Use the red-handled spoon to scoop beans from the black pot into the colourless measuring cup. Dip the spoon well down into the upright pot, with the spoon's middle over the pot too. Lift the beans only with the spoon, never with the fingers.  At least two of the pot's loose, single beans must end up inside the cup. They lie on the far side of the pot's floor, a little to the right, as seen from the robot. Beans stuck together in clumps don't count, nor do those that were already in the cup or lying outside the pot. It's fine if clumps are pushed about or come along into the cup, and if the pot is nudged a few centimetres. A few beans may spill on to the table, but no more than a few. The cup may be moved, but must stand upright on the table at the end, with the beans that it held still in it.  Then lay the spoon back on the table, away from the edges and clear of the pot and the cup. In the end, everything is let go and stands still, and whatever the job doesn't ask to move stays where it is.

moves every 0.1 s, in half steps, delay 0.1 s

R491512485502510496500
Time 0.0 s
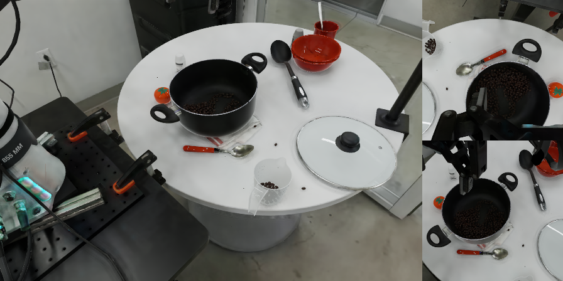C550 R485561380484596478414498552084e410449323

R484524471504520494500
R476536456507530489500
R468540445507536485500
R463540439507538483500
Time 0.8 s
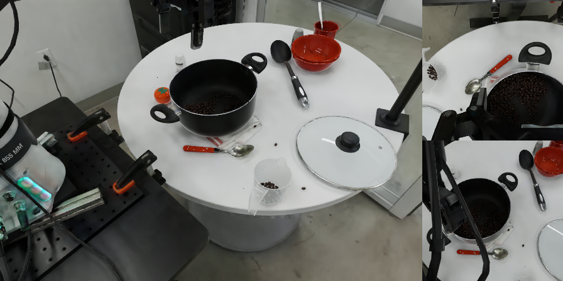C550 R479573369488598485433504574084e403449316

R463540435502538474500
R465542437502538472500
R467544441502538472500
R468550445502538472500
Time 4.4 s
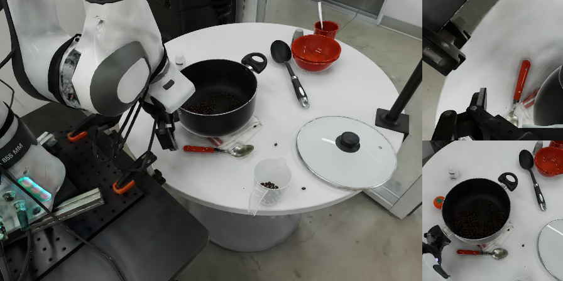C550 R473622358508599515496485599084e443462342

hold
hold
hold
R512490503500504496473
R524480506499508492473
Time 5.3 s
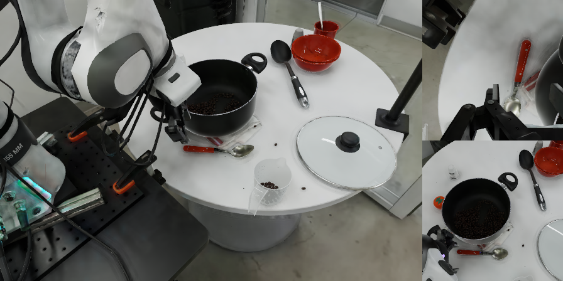C550 R481620360517598512501487599058e439462346

R555460541497516484500
R557456541495516484500
R556444553493516487500
R549436566491518491500
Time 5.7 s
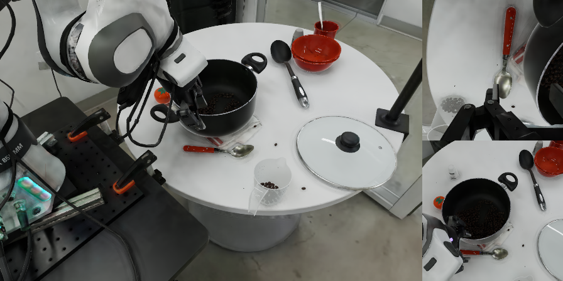C550 R491615366529595509508488599058e431461352

R532426579492514501500
R513422587493510511500
R489426579498506528500
R476432568501504542500
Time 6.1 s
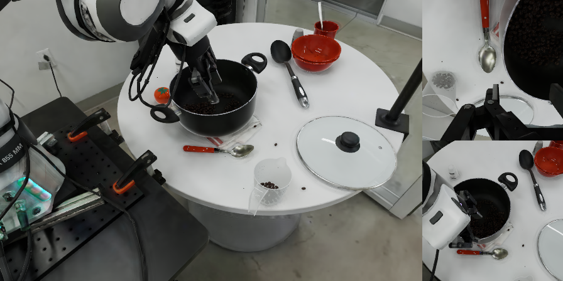C550 R498604377534594502514493599058e419457351

R474450542508506555500
R478462526515506561500
R498482500519506560500
R504492496518504546500
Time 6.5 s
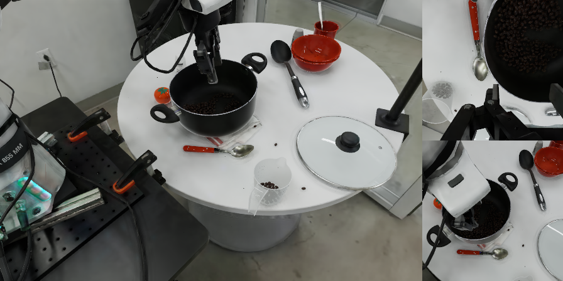C550 R498597383513599502519496598058e418453341

R526506482519506542500
R539526469515510535500
R554542456513514531500
R562554451510516527500
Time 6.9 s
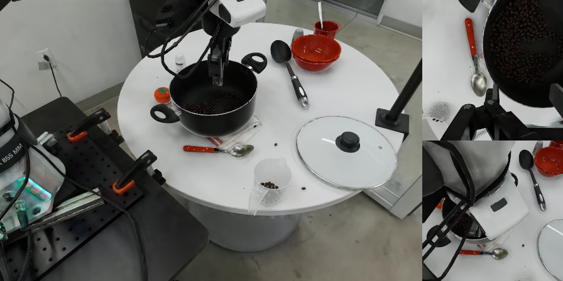C550 R501597380495599513526489596058e422455344

R545546466506510521500
R541554469505510516500
R540560473505512514500
R545570468505516514500
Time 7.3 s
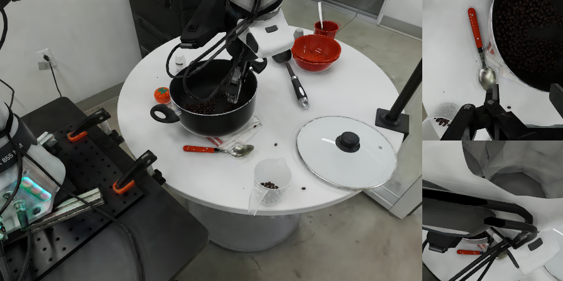C550 R509604372489598518533487593058e429461354

R536558473505512514500
R532568473503512512500
R528576476503512510500
R522578480503512510500
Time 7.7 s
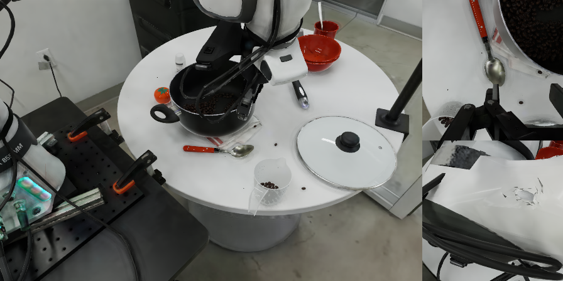C550 R515612367487597519540487591058e437468360

R511586483499508510500
R505584486497506510500
R498578494497506508500
R500558498500504506500
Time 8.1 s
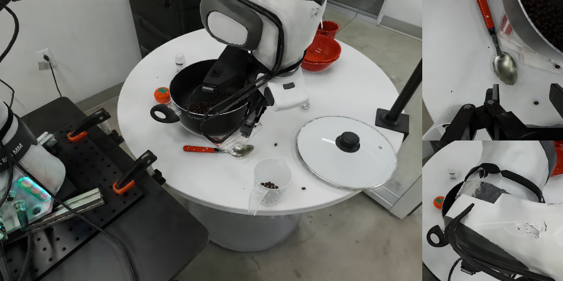C550 R517623363485597518544490589058e444475365

R496548502500504504500
R496540504500502502500
R492536503e515522511
R492532503500502502500e513520511
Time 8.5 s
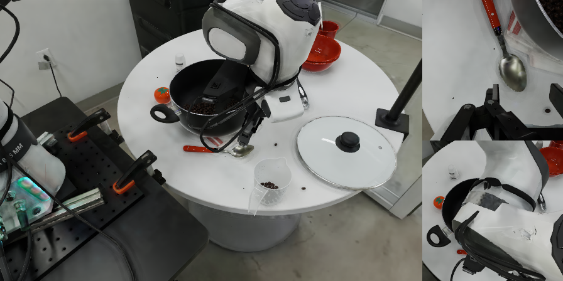C550 R516630363484597516545492589058e447480368

R492530503
R492528503498502502500
R491526507
R491526507
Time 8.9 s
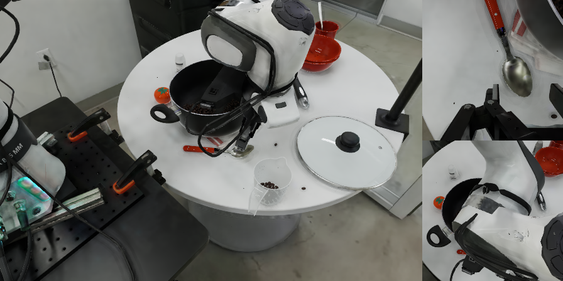C550 R515633362484598515545493589058e448482370

R491524507498500502500
R494518505
R496512506
R498508506
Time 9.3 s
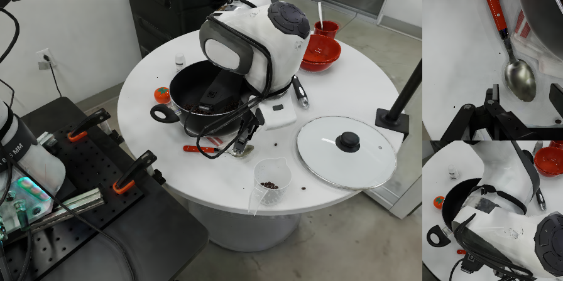C550 R514636362484598514545495589058e448484371

R498506506
R498506506
R498506506
R498506504
R500506502
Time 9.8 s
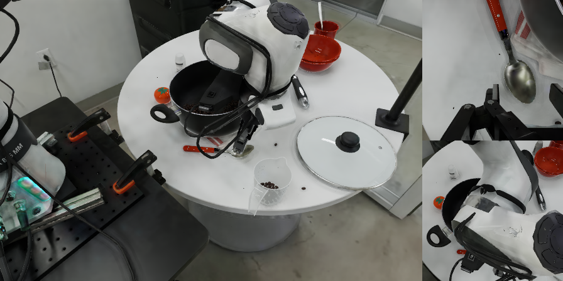C550 R513636363484598514544495590058e448484371

hold
hold
hold
hold
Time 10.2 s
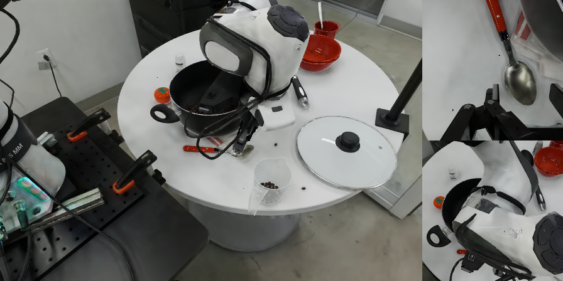C550 R513637363483598514545495589058e449484371

hold
hold
hold
hold
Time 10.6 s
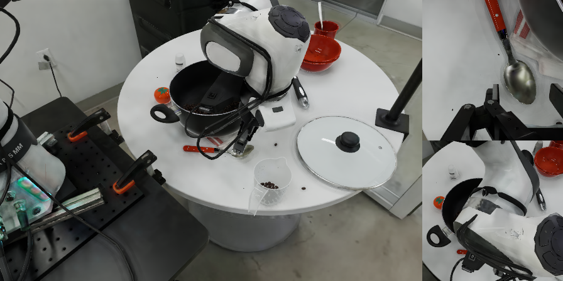C550 R514637363483598514545495589058e449485371

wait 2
R496518504
R493538507
R491554509
R494564505
R498558502
R502548500
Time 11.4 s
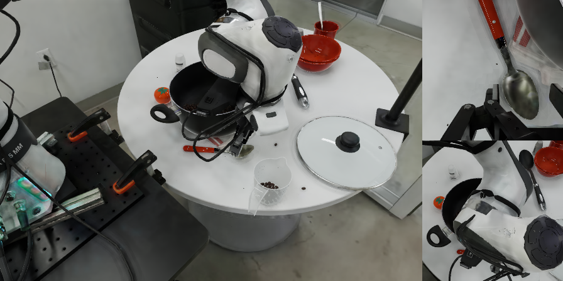C550 R511643365483597514547495588058e450488373

R506532498
R508520499
R508510499
R508506499
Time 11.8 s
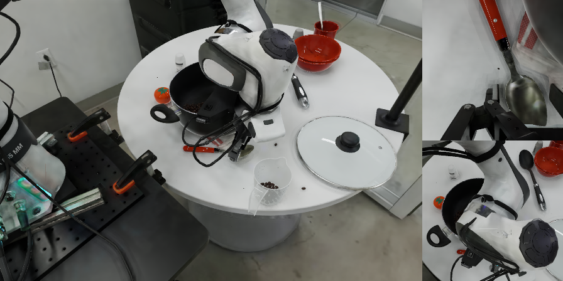C550 R511648365482598514547496588058e452492374

R506504498502496498460
R504504496502496498460
R502504496502498498460
R497506494500498500460
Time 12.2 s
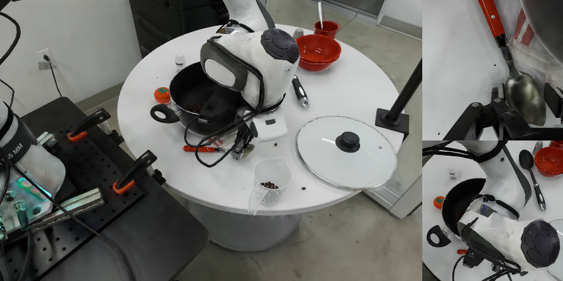C550 R512648366483598514546495588045e452492374

R494506496500498500460
R494506496500498500460
R494506496500498500460
R494506496
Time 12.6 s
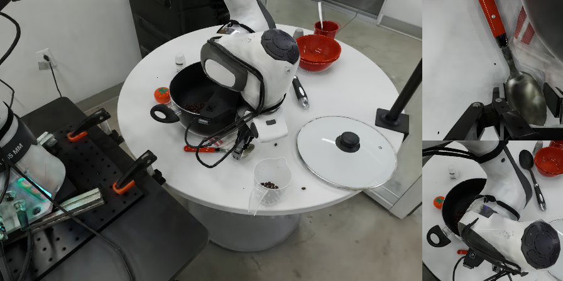C550 R512648366484598515546494589044e453492374

R494506496
R494506496
R494506496
R510502497500488500490
R526500500500476500490
R542498503500464502490
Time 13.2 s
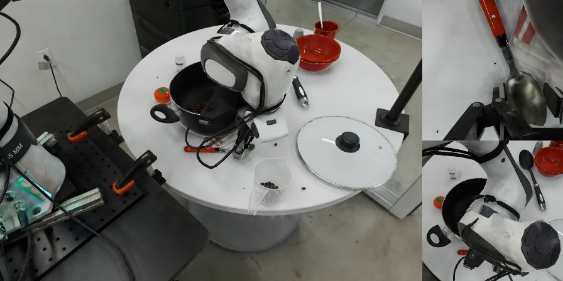C550 R513648366484598515544494590044e453493374

R550496506498456502490
R548496508498452504490
R544498508498452504490
R540498505498450506490
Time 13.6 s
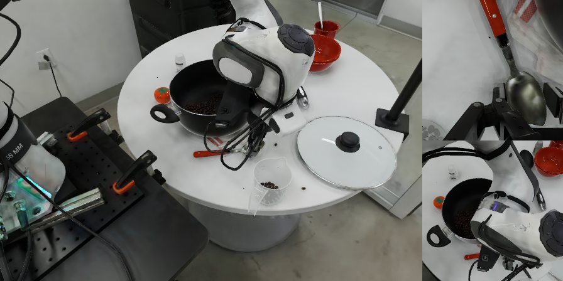C550 R520648367483598511525493597044e455495374

R536498503498450506490
R526498498498464506490
R522498498498468506490
R520498498498470506490
